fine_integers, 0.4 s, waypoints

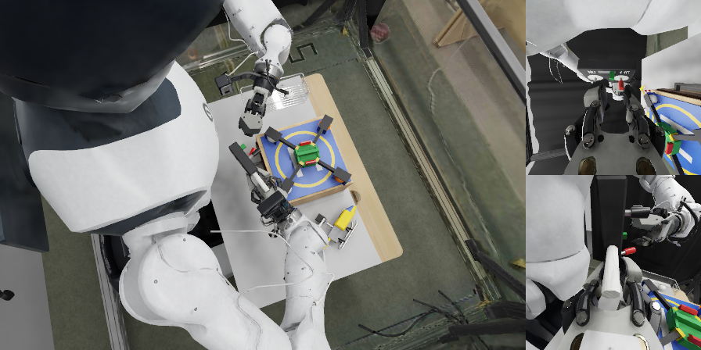R 188 -41 304, -34 91 22, 94 32 11, 25. L 213 60 348, -59 -78 -19, 3 22 -98, 25. Camera 145 -257 1072, 8 25 -96, 95 -32 0
18791,-4076,30443,-7525,-12218,-11143,2529,21294,5994,34796,-5622,-20385,16240,2507

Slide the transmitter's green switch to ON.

18639,-4128,30129,-7541,-12203,-11098,0,19210,3201,34764,-5477,-20489,16221,2405
